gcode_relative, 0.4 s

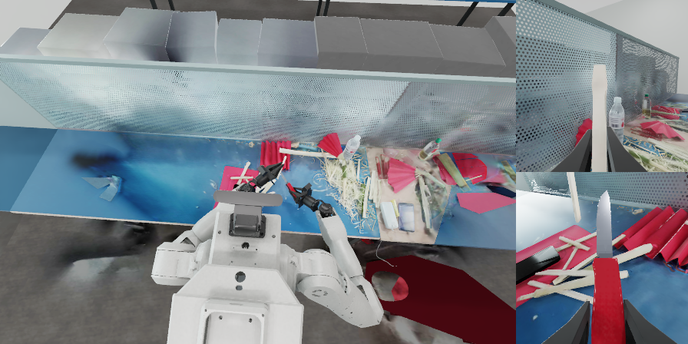R 460 -196 112, 62 74 -25, 71 -67 -21, 27. L 516 -119 288, 57 -75 33, -80 -60 0, 12. Camera -85 -45 1314, 47 3 -88, 6 -100 0

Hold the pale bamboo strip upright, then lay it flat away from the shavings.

T1 G91 G1 X22.8 Y-26.2 Z-17.7 A-6.5 B3.8 C-4.0 S21.7
T2 G91 G1 X9.0 Y67.2 Z-14.3 A8.3 B5.1 C-0.3 S7.3
